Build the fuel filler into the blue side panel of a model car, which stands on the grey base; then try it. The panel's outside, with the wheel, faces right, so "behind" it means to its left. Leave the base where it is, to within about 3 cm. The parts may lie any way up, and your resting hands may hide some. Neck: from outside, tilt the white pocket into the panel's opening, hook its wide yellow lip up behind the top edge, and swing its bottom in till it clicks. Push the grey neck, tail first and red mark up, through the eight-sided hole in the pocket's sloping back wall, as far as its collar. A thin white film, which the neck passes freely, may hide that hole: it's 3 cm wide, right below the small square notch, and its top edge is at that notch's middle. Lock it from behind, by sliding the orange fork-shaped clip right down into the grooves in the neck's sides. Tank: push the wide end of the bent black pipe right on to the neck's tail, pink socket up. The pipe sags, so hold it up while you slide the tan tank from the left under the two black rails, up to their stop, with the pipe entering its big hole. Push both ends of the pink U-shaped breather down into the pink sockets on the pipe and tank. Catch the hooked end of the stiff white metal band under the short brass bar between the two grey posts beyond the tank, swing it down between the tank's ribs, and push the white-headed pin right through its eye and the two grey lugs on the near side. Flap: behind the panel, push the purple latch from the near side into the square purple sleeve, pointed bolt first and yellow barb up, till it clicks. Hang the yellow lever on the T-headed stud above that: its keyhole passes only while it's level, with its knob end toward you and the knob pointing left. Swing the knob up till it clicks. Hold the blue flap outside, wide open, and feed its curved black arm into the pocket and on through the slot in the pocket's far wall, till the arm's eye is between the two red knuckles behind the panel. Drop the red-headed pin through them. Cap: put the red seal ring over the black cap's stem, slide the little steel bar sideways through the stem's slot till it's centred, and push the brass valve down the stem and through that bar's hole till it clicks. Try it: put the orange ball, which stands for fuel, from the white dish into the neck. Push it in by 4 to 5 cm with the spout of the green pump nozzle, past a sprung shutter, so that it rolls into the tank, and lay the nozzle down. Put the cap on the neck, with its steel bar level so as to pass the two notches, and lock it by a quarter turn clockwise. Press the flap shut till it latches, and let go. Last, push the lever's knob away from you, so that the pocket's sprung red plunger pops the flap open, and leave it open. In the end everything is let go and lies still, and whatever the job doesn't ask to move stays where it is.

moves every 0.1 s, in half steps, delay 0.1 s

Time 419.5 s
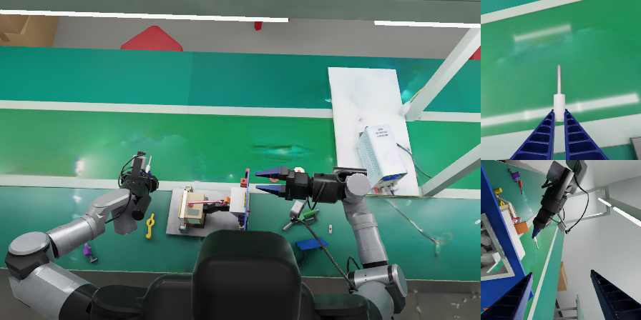C566 R514740339401511506490402520069e591728266 L420786365505563577596519479013e384701270

L514480460515530513490e475498447
L512486457515530513490e480502445
L510488458516530512490
L510492458515530513490
L509492459515528513490
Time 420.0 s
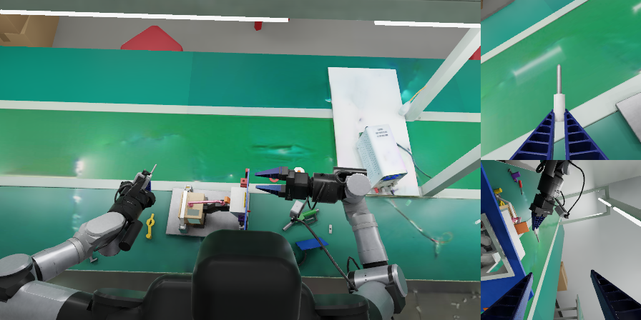C566 R514740339401511506490402520069e591728266 L422782356519553582584534458013e380700259

L507490461515528513490
L507492458515528513490
L507492458515528513490
L506494459515528513490
L503492468514524512490e508522435
